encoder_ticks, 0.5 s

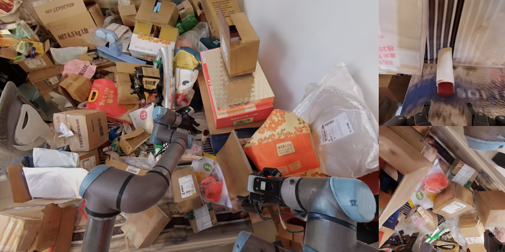R joints 55 -142 114 -71 -62 -70, 270 -178 497, 39 31 -87, -62 79 1, 88. L joints 60 -36 68 -147 -130 52, 727 -148 179, -2 -73 -68, 100 -2 -1, 50. Camera 148 43 1115, 54 -12 -83, -22 -98 0
2677,434,3345,1241,1342,1248,88,2735,1635,2819,370,572,2645,50

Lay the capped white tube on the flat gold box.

2677,434,3345,1241,1342,1248,88,2734,1647,2822,353,570,2643,50
